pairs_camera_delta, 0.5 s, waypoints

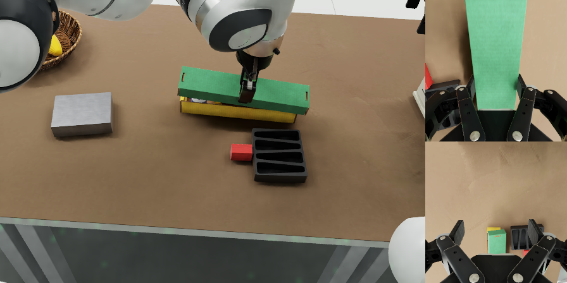R 389 -232 805, -4 67 74, -8 74 -67, 87. L 73 -122 961, -10 45 89, 12 -88 46, 64. Camera 721, 4 -66 -75

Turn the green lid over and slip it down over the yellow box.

R: grip=+1 | L: position x=-4 y=+9 z=+10 rotation rx=+0.0 ry=+0.0 rz=-0.2 grip=-40
